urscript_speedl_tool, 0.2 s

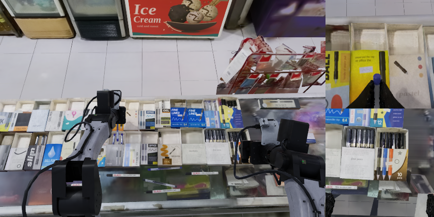R 311 710 243, -4 88 47, 100 2 4, 94. L -180 845 441, 3 81 58, 100 -2 -2, 7. Camera 934, 1 88 48, 100 -1 0

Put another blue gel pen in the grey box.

speedl(in_tool([0.000, 0.000, 0.000, 0.00, 0.00, 0.00]), a=5) # right
rq_move(0) # right
speedl(in_tool([0.003, -0.002, -0.001, 0.02, -0.01, 0.01]), a=5) # left
rq_move(255) # left
